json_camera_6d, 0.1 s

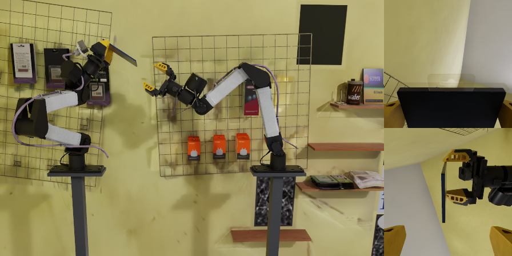R -163 -211 1429, -85 -53 4, -53 84 -13, 75. L -333 -322 1425, 59 -80 14, 7 -12 -99, 80. Camera 667, 1 -98 -21
{"right": {"position": [-0.163, -0.211, 1.429], "rotation": [-0.033, 0.136, 0.990, -0.528, 0.839, -0.133], "gripper": 0.075}, "left": {"position": [-0.333, -0.322, 1.425], "rotation": [-0.804, -0.594, 0.017, 0.070, -0.123, -0.990], "gripper": 0.080}}

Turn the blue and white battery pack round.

{"right": {"position": [-0.188, -0.237, 1.428], "rotation": [-0.055, 0.126, 0.990, -0.532, 0.836, -0.136], "gripper": 0.076}, "left": {"position": [-0.333, -0.322, 1.425], "rotation": [-0.805, -0.593, 0.015, 0.072, -0.123, -0.990], "gripper": 0.068}}
